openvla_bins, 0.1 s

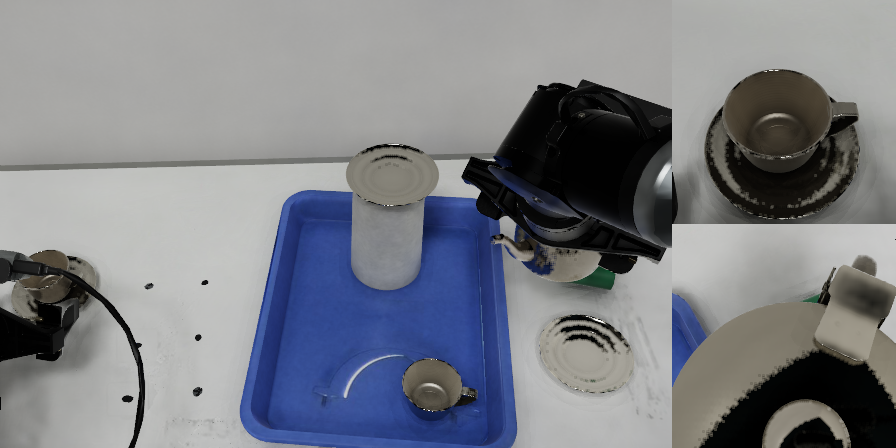R 204 -1 612, 35 19 92, 82 41 -39, 82. L -326 83 716, 16 -21 96, 98 12 -14, 99. Camera 620, -3 -68 -73

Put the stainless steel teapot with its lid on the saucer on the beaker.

118 116 124 128 119 118 167 128 128 128 128 128 128 255
